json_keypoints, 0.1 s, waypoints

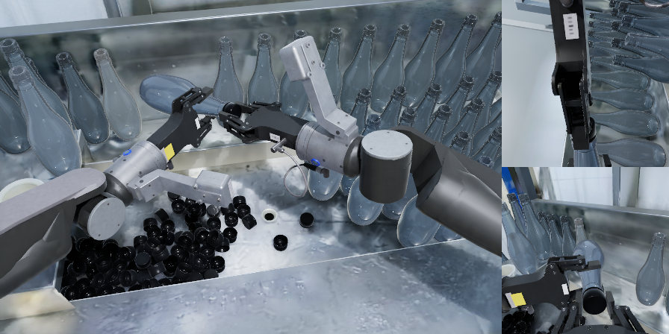R 590 -28 299, 73 64 -24, 64 -76 -13, 29. L 637 11 282, 74 -67 -2, -13 -11 -99, 36. Camera 107 26 746, 63 -11 -77, -16 -99 0
{"right": {"points": [503.0, -105.4, 327.0, 574.8, -9.5, 301.8, 605.7, -46.6, 295.6]}, "left": {"points": [547.2, 90.6, 284.8, 632.9, 7.5, 254.2, 640.2, 13.6, 309.6]}}

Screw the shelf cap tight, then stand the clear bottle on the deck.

{"right": {"points": [502.6, -105.8, 324.3, 580.8, -13.2, 310.2, 599.0, -43.5, 282.9]}, "left": {"points": [546.9, 90.2, 285.2, 634.9, 9.0, 272.4, 637.5, 11.2, 292.1]}}
